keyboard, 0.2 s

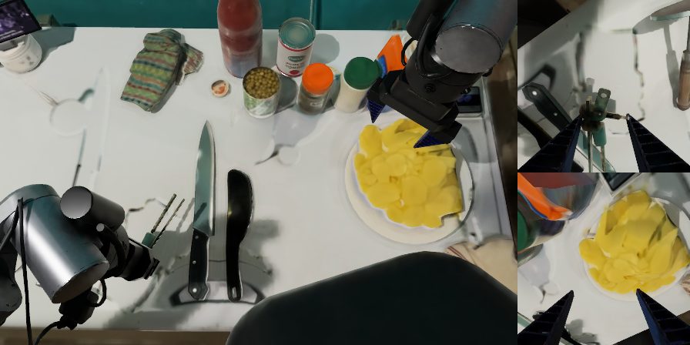R 241 646 275, 0 100 -1, 82 -1 -57, 82. L -218 716 70, 1 100 0, -88 0 47, 59. Camera 788, 0 96 29, 100 0 0

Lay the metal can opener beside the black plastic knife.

L> d26 r1 w5 e14 x41
